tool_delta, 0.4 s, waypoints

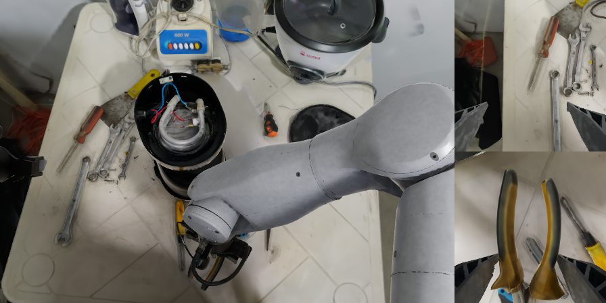R -26 845 120, -6 99 -12, -88 1 47, 57. L -413 759 278, 5 91 42, 99 0 -12, 82. Camera 909, 0 93 37, 100 0 0

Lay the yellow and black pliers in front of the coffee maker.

R548645511498500514459 L500500500500500500501
